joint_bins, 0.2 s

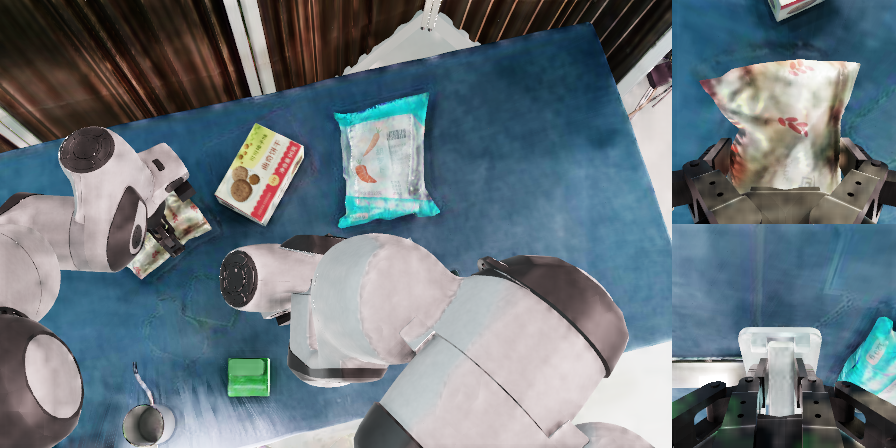R joints 35 45 -3 -120 -44 142 -71, 435 -61 102, 6 -50 -86, 99 15 -2, 19. L joints 18 56 -16 -104 26 152 3, 584 242 75, -8 -4 -100, -89 -44 9, 80. Camera 252 17 1245, 23 -5 -97, -21 -98 0

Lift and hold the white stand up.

116 127 128 128 140 124 132 0 125 125 127 127 127 126 125 240
